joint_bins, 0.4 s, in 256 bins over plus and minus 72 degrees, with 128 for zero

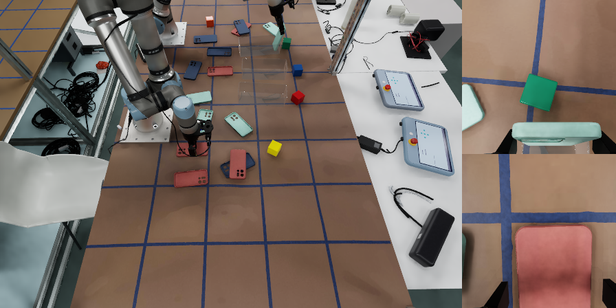R joints 30 -100 152 -143 -89 -62, 248 -535 17, 0 0 -100, 3 -100 0, 88. L joints -94 -119 -92 -39 93 -9, 724 208 130, 34 3 -94, 10 -100 1, 74. Camera 431 -1136 1006, -1 50 -87, 100 -1 -1

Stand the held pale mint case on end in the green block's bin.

128 127 128 129 128 128 145 128 131 127 126 128 128 255
